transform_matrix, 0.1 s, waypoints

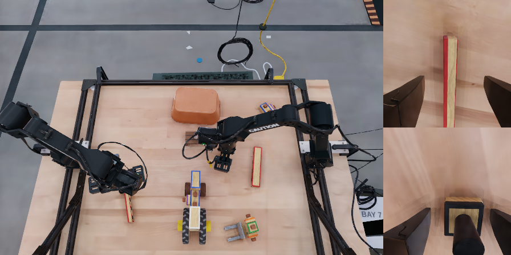R 32 -121 17, 0 0 -100, 96 -27 0, 53. L -100 253 76, 0 -1 -100, 24 -97 1, 53. Camera -298 -4 1021, 41 1 -91, 0 -100 -1
right matrix: 0.267 0.964 0.000 0.032 0.964 -0.267 0.001 -0.121 0.001 0.000 -1.000 0.017; gripper: 0.053
left matrix: 0.972 0.236 0.001 -0.100 0.236 -0.972 -0.010 0.253 -0.002 0.010 -1.000 0.076; gripper: 0.053

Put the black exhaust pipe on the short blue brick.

right matrix: 0.270 0.963 -0.005 0.033 0.963 -0.270 0.007 -0.121 0.005 -0.006 -1.000 0.016; gripper: 0.054
left matrix: 0.971 0.238 -0.002 -0.100 0.238 -0.971 -0.001 0.253 -0.002 0.001 -1.000 0.077; gripper: 0.054
